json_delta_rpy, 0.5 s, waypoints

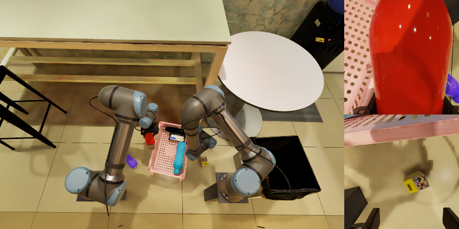R 314 -283 272, -21 -20 -96, 94 -30 -15, 80. L 404 137 345, -39 16 -91, -16 96 24, 72. Camera -124 -24 1691, 48 -2 -88, 1 -100 2

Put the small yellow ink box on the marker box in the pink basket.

{"right": {"position": {"x": -0.3, "y": -60.5, "z": -78.1}, "rotation": {"roll": -0.8, "pitch": -6.8, "yaw": -43.3}}, "left": {"position": {"x": -64.4, "y": -99.5, "z": 23.6}, "rotation": {"roll": 20.9, "pitch": -22.6, "yaw": -34.1}, "grip": 0.37}}
